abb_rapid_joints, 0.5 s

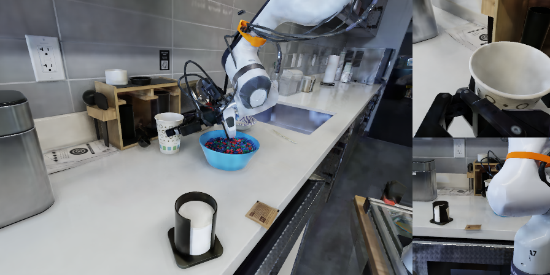R joints 9 23 -22 -122 120 127 37, 693 -28 74, 79 49 -36, 52 -85 0, 79. Camera 337 483 311, 37 -84 -39, -90 -42 6
MoveAbsJ [8.7,23.1,-22.2,-122.4,120.2,126.8,36.6], vmax, fine, tool0;
g_MoveTo 78.8;

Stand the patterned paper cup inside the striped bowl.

MoveAbsJ [8.6,21.5,-22.2,-123.1,120.5,126.3,36.3], vmax, fine, tool0;
g_MoveTo 79.1;
